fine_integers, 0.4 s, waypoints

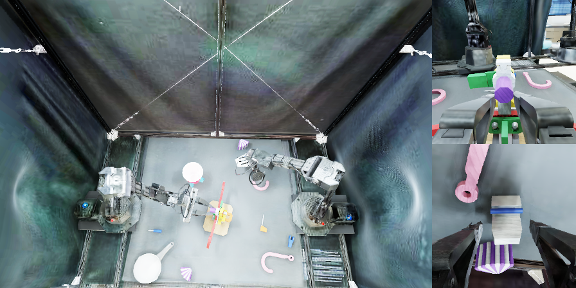R 274 -153 34, 25 8 -96, -30 95 0, 55. L -11 23 134, -23 -97 -1, -97 23 0, 19. Camera -219 16 1240, 44 -1 -90, 1 -100 1
27371,-15348,3360,-4366,28450,654,5482,-1149,2288,13379,10486,-13172,10335,1921

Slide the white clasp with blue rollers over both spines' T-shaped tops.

27754,-15176,2778,-4348,28443,639,5574,-954,2113,13396,10512,-13160,10407,640
